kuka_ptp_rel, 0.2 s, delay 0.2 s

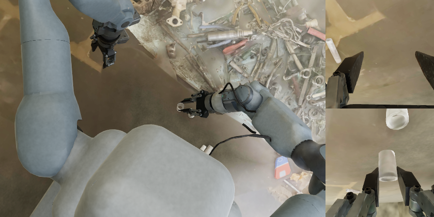R joints -10 70 -77 63 -155 -9 42, 301 82 70, -34 62 -71, -89 -46 2, 25. L joints -38 -53 139 -92 -119 39 -2, 283 398 152, -31 17 -94, -46 -89 0, 69. Camera 55 8 1467, 15 9 -99, 52 -85 0

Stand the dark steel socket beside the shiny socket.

R: PTP_REL {A1 -0.11, A2 0.21, A3 -0.02, A4 -0.59, A5 0.14, A6 -0.29, A7 0.09}
R: GRIP(0.0)
L: GRIP(69.6)
